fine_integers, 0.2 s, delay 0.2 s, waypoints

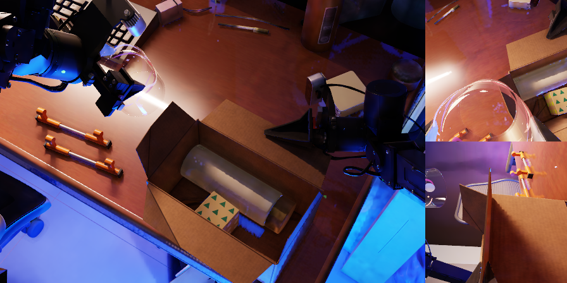R 461 -71 128, 5 100 -7, 11 -8 -99, 3. L 455 151 303, 44 -50 -74, -79 -61 -7, 74. Camera -5 6 874, 52 3 -86, 2 -100 -2
46075,-7052,12765,-16441,-477,-1274,264,45521,15118,30271,24145,-12302,9708,7382

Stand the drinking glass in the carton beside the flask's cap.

46773,-6945,13177,-16531,-490,-1862,0,41481,10976,31737,23630,-12602,9360,3269
